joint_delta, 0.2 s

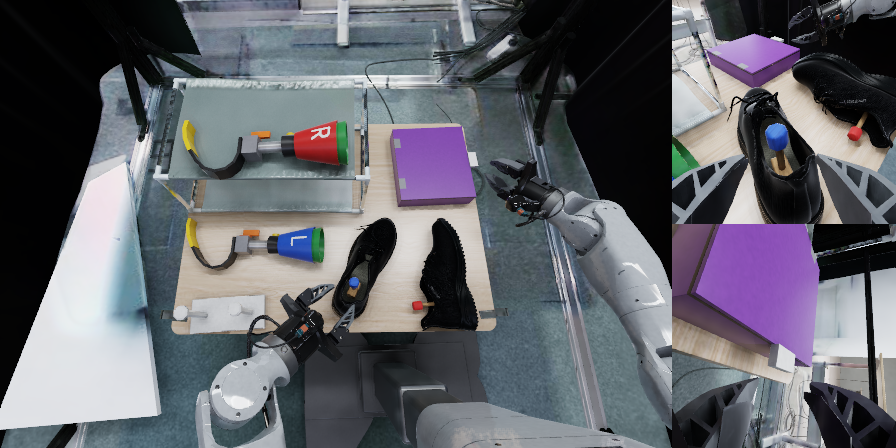R joints -78 -64 77 -64 -63 -33 6, 555 -212 75, 74 52 -41, 41 12 90, 40. L joints 142 -80 -118 -126 0 4 -61, 221 194 149, 59 -62 -53, -73 -69 0, 50. Camera 165 202 792, 32 0 -95, -1 -100 0

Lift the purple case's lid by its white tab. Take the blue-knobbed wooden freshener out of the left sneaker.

R513502487515479493481499 L500500500500500500500499
